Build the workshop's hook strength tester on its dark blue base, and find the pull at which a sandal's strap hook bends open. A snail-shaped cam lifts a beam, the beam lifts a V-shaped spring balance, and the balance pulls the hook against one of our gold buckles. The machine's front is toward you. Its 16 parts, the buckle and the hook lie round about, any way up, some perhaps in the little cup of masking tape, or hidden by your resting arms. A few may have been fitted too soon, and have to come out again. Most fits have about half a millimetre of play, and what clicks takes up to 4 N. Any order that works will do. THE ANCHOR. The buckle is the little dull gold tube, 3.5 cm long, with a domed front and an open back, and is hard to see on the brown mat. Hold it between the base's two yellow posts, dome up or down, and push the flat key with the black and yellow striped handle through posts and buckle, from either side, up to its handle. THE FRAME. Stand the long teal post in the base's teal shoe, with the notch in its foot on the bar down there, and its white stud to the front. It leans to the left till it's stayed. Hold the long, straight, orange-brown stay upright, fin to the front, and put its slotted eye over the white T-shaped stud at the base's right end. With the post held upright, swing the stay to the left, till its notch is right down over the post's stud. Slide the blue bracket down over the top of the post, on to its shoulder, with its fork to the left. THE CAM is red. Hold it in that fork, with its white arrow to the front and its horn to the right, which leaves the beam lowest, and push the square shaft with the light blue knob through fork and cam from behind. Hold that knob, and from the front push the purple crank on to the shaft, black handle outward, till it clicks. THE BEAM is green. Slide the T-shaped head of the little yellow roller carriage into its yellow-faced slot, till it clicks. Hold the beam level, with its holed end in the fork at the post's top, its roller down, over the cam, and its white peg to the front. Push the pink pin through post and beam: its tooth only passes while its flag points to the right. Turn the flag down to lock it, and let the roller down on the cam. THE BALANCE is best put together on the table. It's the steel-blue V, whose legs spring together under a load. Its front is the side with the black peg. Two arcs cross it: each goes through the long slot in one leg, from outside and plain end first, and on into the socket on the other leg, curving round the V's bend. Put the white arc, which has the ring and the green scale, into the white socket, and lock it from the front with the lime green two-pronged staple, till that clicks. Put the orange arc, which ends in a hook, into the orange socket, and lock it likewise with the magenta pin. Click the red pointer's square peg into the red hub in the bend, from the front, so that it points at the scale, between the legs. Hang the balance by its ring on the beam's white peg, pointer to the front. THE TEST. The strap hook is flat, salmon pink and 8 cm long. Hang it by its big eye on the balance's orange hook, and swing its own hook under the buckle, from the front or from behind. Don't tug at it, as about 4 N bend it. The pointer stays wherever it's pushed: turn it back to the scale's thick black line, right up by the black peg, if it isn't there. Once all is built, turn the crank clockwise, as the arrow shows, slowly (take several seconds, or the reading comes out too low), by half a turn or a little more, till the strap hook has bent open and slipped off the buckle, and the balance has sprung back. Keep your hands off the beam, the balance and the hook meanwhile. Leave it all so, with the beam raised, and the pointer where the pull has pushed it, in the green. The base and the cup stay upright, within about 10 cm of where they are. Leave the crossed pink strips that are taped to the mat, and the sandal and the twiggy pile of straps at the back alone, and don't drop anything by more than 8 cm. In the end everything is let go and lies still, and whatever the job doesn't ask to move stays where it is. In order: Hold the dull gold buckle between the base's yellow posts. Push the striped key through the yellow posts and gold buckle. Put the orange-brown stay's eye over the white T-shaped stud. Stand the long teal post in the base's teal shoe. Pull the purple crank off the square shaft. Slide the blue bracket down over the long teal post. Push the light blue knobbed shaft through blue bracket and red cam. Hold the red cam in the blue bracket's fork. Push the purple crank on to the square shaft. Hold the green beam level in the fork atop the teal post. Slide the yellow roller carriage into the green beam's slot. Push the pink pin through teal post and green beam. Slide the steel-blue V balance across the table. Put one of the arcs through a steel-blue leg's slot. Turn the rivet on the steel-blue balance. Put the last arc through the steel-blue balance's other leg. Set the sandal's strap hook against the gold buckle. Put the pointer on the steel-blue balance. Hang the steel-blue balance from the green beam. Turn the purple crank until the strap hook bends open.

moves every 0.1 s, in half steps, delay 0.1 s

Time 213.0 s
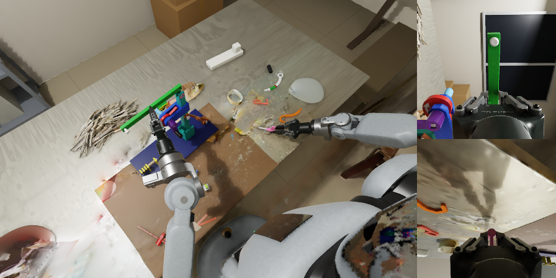C564 R577731376422558523472500404016e670618311 L454649353461500592498400499020e477685199

R497488498
hold
hold
hold
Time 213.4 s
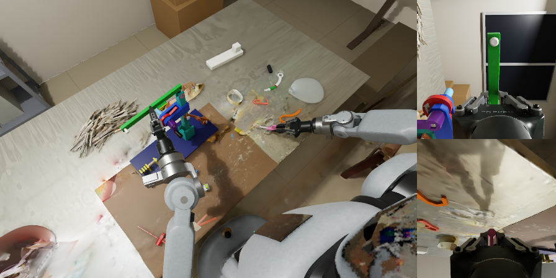C564 R576729376422558523472500404016e669614313 L454649353461500592498400499020e477685199

R471484500495498508490
R446468503487498516490
R433460512486498522490
R458474513491500513490
R448466514487500516490
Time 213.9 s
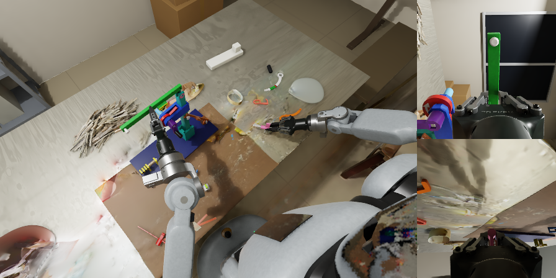C564 R567723375416552516475489404016e669621311 L454649353461500592498400499020e477685199

R422450510479496522490
R404436516474498529490
R405434518474500529490
R408434514473498528490
